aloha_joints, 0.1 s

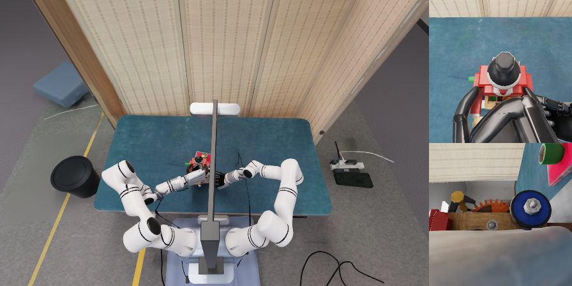R joints 63 -82 28 -84 105 23 -35, 393 18 131, 68 73 1, 0 1 -100, 47, tips -27 90 128, -43 128 148, -35 73 84, -48 74 69, -61 80 56. L joints -67 -73 18 -108 87 74 100, 386 72 237, 69 -3 -72, -4 -100 0, 71, tips 34 78 128, 51 141 140, 44 73 82, 57 75 69, 70 80 55. Camera -156 -2 1303, 54 -1 -84, -1 -100 1
[-1.178, -1.266, 0.312, -1.882, 1.516, 1.296, 1.741, 0.69, 0.034, 0.078, 0.128, 0.051, 0.141, 0.140, 0.044, 0.073, 0.082, 0.057, 0.075, 0.069, 0.070, 0.080, 0.055, 1.099, -1.437, 0.485, -1.470, 1.834, 0.401, -0.602, 0.45, -0.027, 0.090, 0.128, -0.043, 0.128, 0.148, -0.035, 0.073, 0.084, -0.048, 0.074, 0.069, -0.061, 0.080, 0.056]

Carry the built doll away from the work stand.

[-1.175, -1.237, 0.317, -1.941, 1.524, 1.298, 1.772, 0.75, 0.034, 0.079, 0.128, 0.051, 0.141, 0.140, 0.044, 0.073, 0.082, 0.057, 0.075, 0.069, 0.070, 0.080, 0.055, 1.099, -1.437, 0.485, -1.470, 1.834, 0.401, -0.602, 0.00, -0.027, 0.090, 0.128, -0.043, 0.127, 0.148, -0.035, 0.073, 0.084, -0.048, 0.074, 0.069, -0.061, 0.080, 0.056]
